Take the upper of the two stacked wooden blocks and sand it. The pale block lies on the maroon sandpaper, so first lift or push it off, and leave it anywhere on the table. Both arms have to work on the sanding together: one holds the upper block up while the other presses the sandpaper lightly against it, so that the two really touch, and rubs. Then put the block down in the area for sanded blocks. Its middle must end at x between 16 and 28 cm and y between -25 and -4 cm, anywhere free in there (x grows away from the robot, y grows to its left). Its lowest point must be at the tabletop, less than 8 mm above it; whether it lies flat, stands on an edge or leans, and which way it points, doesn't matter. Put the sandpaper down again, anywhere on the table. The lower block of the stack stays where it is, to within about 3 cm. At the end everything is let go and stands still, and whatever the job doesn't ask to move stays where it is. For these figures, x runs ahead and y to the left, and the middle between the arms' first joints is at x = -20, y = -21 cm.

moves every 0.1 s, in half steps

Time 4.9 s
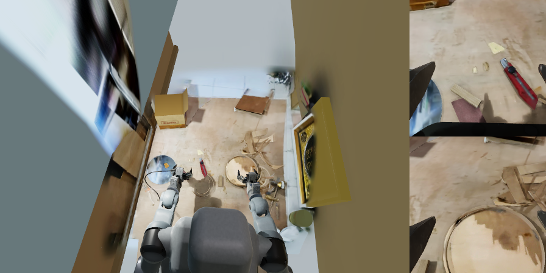C566 R574833338494555583600500508101e595781186 L472838344519558579598497479101e439785196

R488510496497500501500 L498510504496492500500
R477522492494500499500 L495522506490484497500
R459540488489500499494 L496534512485474494494e534522526
R449550485487500500494 L493544514480466494494e545528539
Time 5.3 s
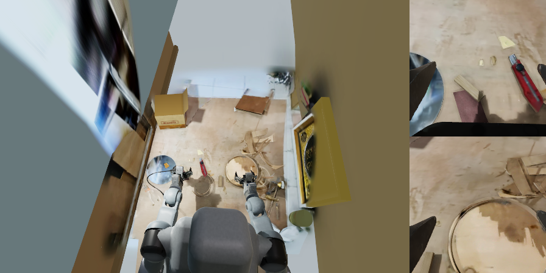C566 R569839336494560580600500507099e593783187 L469844345508565576600494495098e446788199

R438558481484500501491e487516520 L499548515478464495492
R435562482483500498494e491518527 L499550515479462493495
R429564481483500498492 L495550518479462493493e572526557
R430564479484500501494 L489552517479462493495e526524572
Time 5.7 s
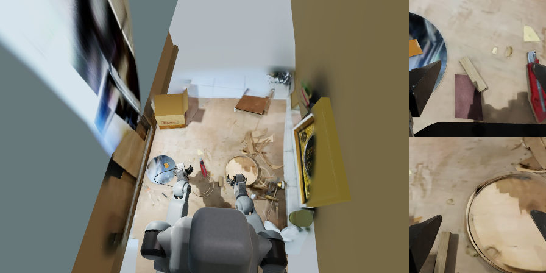C566 R556851332495569573600500507089e588787192 L467855347491577564597491524090e461794210

R432564478484500501492e483520532 L493550519478464495492
R437564478483500498495e493520539 L497552519478464495495
R431564480483498498492 L496550521478462495493e500516592
R430564479482500500494 L493552517478462495495e496512595
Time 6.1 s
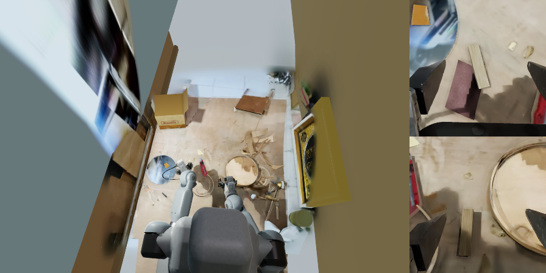C566 R543864327496577564600500506081e584790198 L466865350479587545585494552082e463798226

R439558482483500498493e480518539 L491548518479466496493
R449552485485500499500e498516544 L492548516479468496495
R466536491492498498500 L495536513484474496500e496498572
R475524492494500499500 L494524511489484499500e486498553
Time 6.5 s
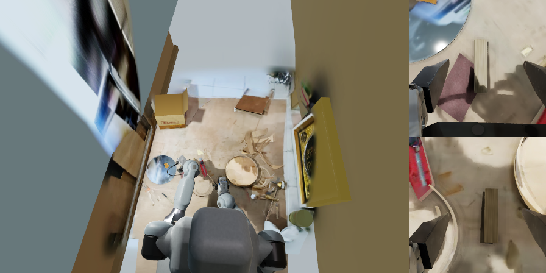C566 R534873324496582557600500506076e581793204 L465873352474592529572499569076e464798242

R488512496 L493512505495494502500
R496504500e518500514 L497506501
Re523500512
hold
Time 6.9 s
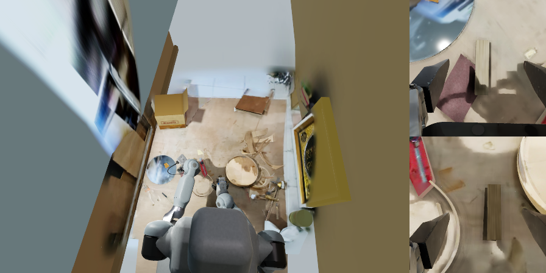C566 R533874324497583556600500505076e582794206 L464874352473592527571500570076e463798244

hold
hold
hold
hold
R505508496500502500486 L501510498500500500487
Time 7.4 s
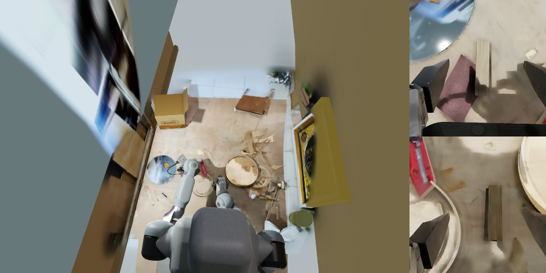C566 R532874324497583556600500505076e582794206 L464874352473592527571500570076e463798244

R510518489500506500486 L503522495500502500487
R516534479500510500471e523496503 L504538488500502500474e462500503
R518544473500512500478e529496506 L504550484500502500480e452498506
R514550482499506497484 L501554489499504502486
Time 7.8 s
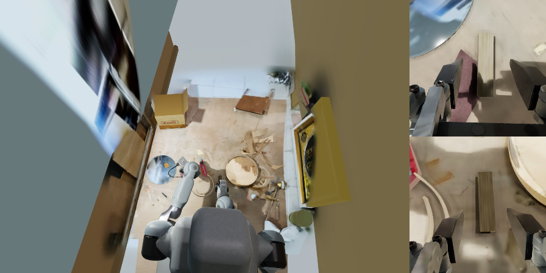C566 R535879321500582557600501499047e585793206 L465881351473592528571500570049e457798245

R505552491498502499495 L505552496499502502495
R499540497e516502526 L499538497
R500526500e524502528 L501526498e464494522
R501510503501498498460 L504510502500500500460e465494520
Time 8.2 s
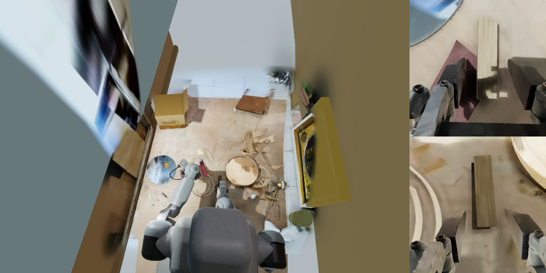C566 R536887320501583556600501497042e587793210 L466889350474592528571499570045e454797247

R500504500500498500460 L495500504499502502460
R499502497500500500469 L503500499500502500467
R498500499500500500481 L503500499500500500482
R498500499500500500481 L500500500500500500482
R498500499500500500481 L500500500500500500482
R498492499 L503478499
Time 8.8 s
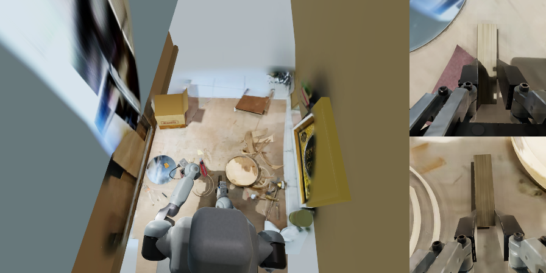C566 R536887321501582557600500498019e588793211 L465889350473592528572501569019e451797249

R498484499 L500458500
R496474498 L498454517503508499490
R499468497e526494507 L494462529504516500490e449490516
R499462497e531494509 L489480546507528504490e432484528
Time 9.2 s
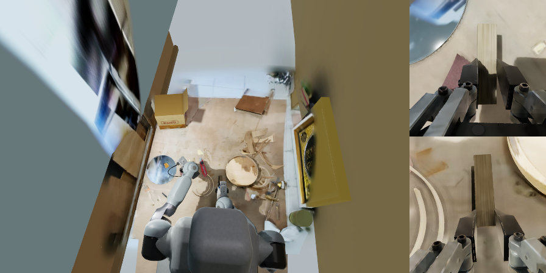C566 R537883320502583556600500497019e590793211 L464882354475592531578500563019e445796250

R497454505 L484490566512540508490
R494458503 L486500562510540507490
R496466500 L483504554508536506490
R499478497e523494512 L488502541504524505490
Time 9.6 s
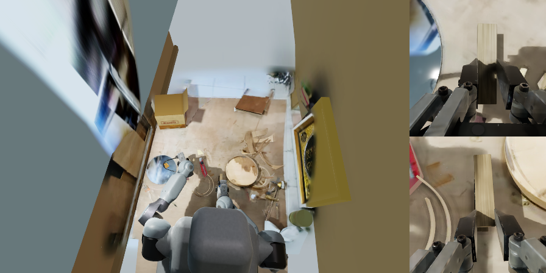C566 R536876321501582557600500498019e592792211 L462881365481588543591499542019e436792255

R498484499e527494518 L489502526503516504490
R498488504 L498500512502508501490e479490514
R495494502 L496500503e485492508
hold
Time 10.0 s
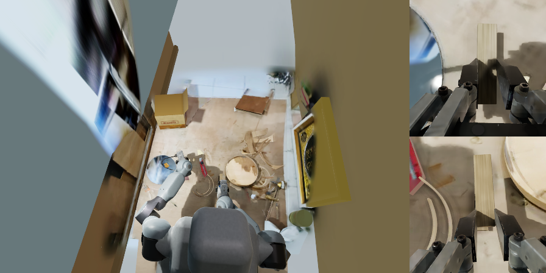C566 R536874320501583556600500498019e596791213 L460882369483588545593500536019e432790258

hold
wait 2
L500524500
L500550500
L500550496
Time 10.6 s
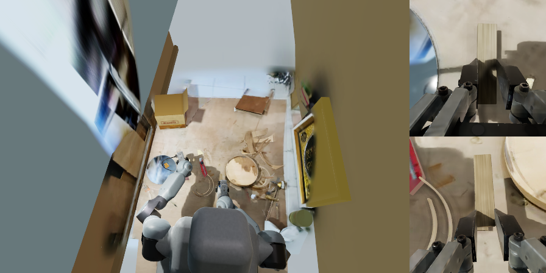C566 R536874320501583556600500498019e596791213 L460886369483587546593500536019e433791259

Re516496517 L500534496
Re516496517 L502514501500500500522
R503498504 L504506500500502500522
L506500501500502500518
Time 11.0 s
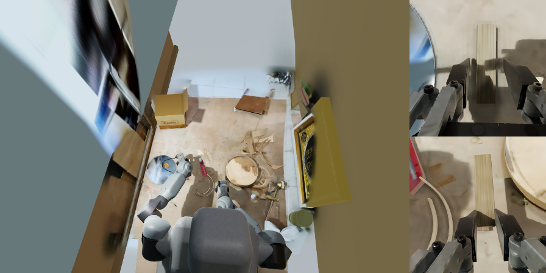C566 R536874320501583556600500498019e598791215 L460890368483588545593500536037e434791260

L504500502500500500505
hold
hold
hold
R496498507500490500490 L503488499
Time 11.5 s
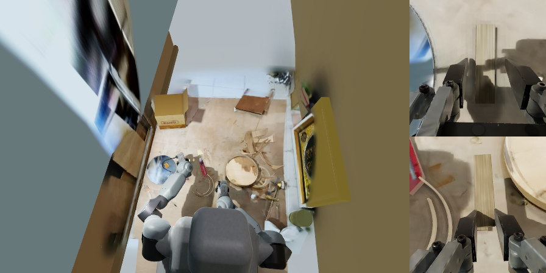C566 R536874320500583556600500499019e599790216 L460890369482588545593501536039e434791260

R494498515500478500490 L502476501
R493496526500466500490 L503462499
R492494532500456500490 L500456496
R494492537501452498490e577460585 L504460479499504497505
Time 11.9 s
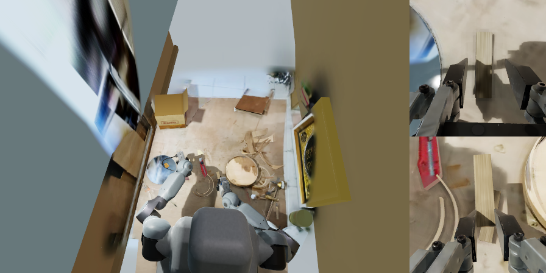C566 R533873325485583554597502525019e609786225 L461883368483588545594500535040e432790258

R496494538502452496490e573454594 L509468466499506497505
R494494537502452496490 L509480444496506498512
R493496535501452498490 L515488431493508496510e460490464
R498498535499452497490 L515492424492508498514e455486465
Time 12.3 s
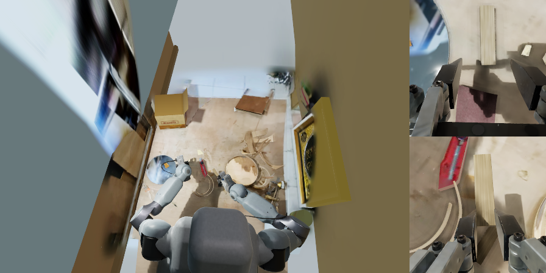C566 R530871332466582546582501558019e620777242 L462879357486590542595500532052e425789251

R501498537499452497490e532448591 L514490426494510499510
R500498538501454498490e522448592 L521492425495510497513
R501498541502454496490 L514492429495510497509
R501500537502454496490 L514492438495508497510
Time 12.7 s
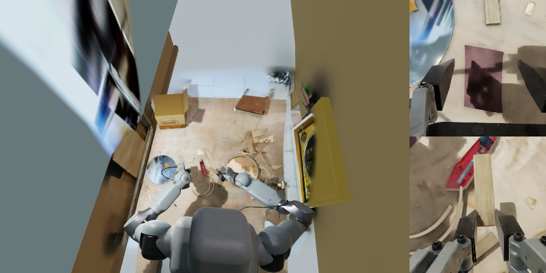C566 R528870338452582532557501582019e624768259 L465878343489591539597500526067e419787244

R500498538502456496490 L511494449494506499507
R503502529499468497490 L509496464496504498506e475484496
R504502522501480498490 L504498475e473484504
R504504509501490498490 L500498487
